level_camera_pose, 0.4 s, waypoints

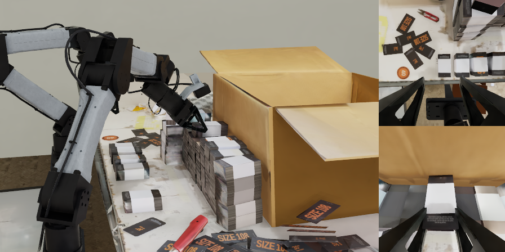R 31 368 1369, 74 66 17, 23 -1 -97, 46. L -232 354 1545, 41 90 10, 22 1 -97, 66. Camera 508, 0 26 97, 100 0 0
R508592592574566517523499403046 L442589636541590510522501403066

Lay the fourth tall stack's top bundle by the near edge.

R506583591574565516522499403028 L442589636542590510522501403067
